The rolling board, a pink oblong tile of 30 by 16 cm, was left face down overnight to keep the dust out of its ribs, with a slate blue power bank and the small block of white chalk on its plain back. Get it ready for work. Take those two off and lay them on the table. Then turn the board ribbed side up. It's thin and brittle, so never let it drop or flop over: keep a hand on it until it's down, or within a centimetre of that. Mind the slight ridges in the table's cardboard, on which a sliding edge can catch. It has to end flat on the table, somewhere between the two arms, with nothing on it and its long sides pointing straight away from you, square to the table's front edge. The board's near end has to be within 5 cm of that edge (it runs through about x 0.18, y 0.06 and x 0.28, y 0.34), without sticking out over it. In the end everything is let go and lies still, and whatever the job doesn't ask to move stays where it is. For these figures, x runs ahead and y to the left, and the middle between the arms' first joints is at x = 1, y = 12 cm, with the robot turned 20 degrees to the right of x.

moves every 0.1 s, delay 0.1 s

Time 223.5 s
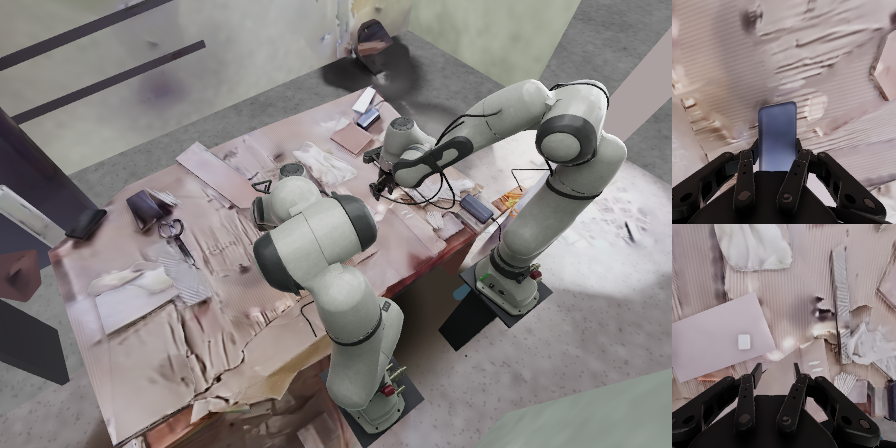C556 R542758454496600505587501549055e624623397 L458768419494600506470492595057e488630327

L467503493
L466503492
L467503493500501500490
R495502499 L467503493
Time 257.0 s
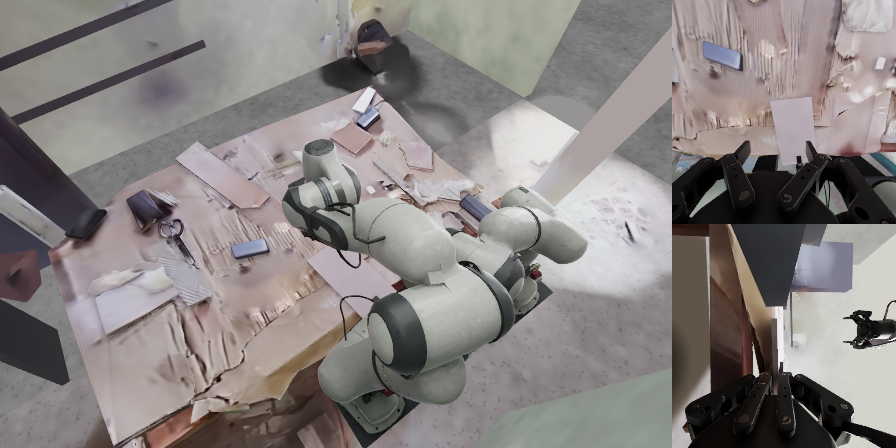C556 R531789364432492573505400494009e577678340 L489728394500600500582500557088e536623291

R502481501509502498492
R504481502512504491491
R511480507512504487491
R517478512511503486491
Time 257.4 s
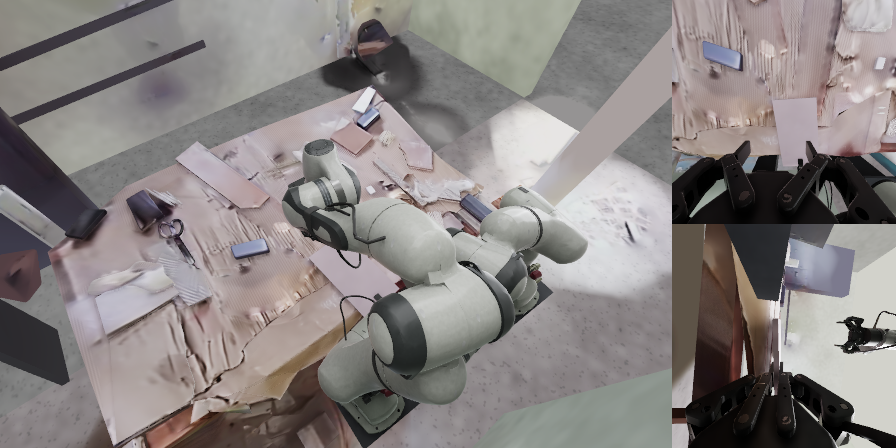C556 R534782366434489574491403478009e579674341 L489728394500600500582500557088e536623291

R522480516510503485491
R520481515509504485491
R518483513508505485491
R517483513509504485491
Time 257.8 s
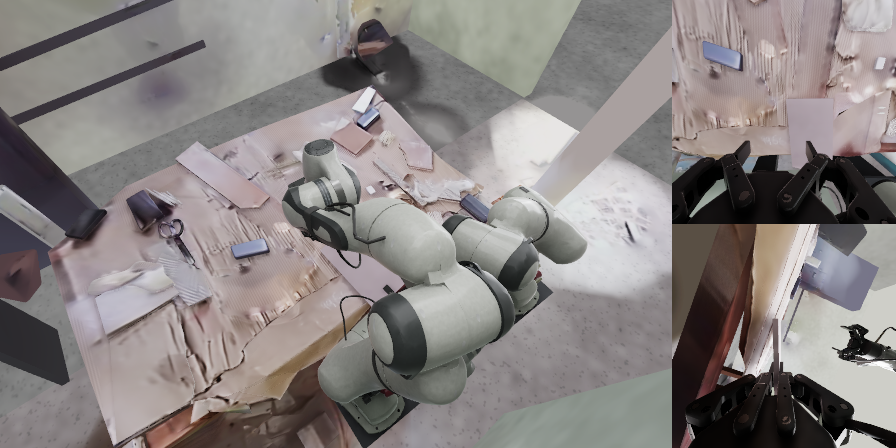C556 R542777371436494576470410468009e581666344 L489728394500600500582500557088e536623291

R513484510509503485491
R510486508509503484492
R502487502510502485491
R497488499510501486491
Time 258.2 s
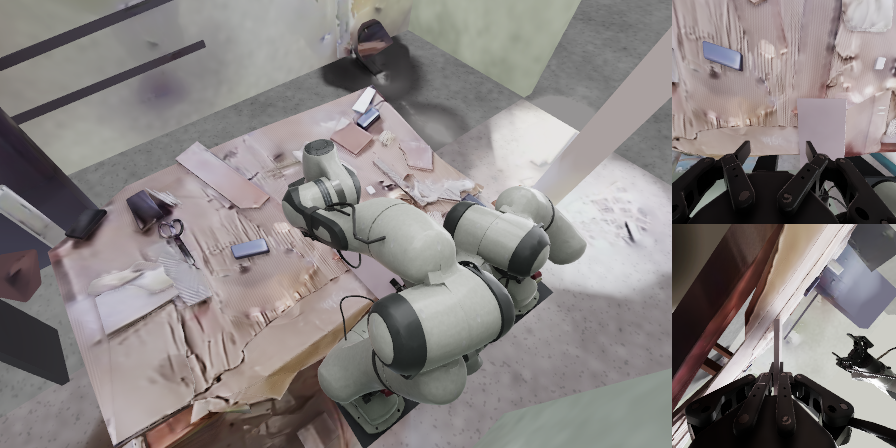C556 R546771374438498578449425458009e583658347 L489728394500600500582500557088e536623291

R493490495511501486491
R492490494511501485492
R491491494511501485492
R491492495511500485492
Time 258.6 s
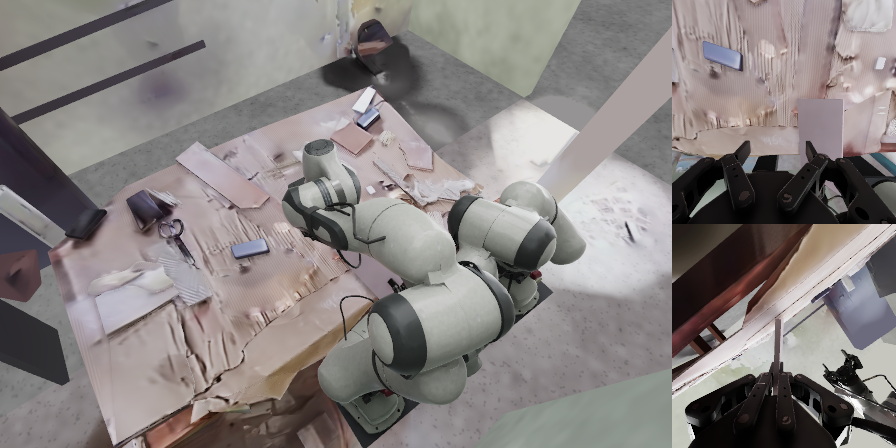C556 R542767371438499578433448446009e585655349 L489728394500600500582500557088e536623291

R490493494512500486492
R489494494511500486492
R488495493511501486492
R488495493511501485492
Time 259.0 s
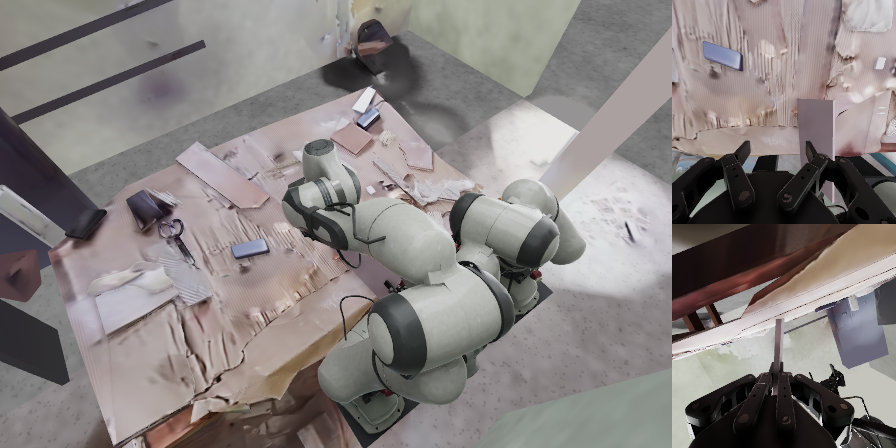C556 R539765369438498578426470440009e585654349 L489728394500600500582500557088e536623291

R489496494511500485492
R490497495511500485492
R492499496511499486492
R493500496511498486492
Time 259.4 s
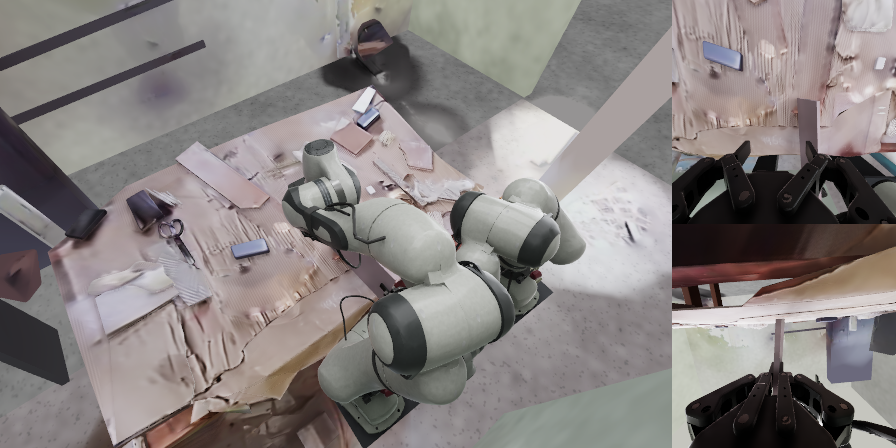C556 R535764366437499578422498437009e586654349 L489728394500600500582500557088e536623291

R497501499511496487492
R499502501511495487492
R500503502512495487492
R500503502512495487492
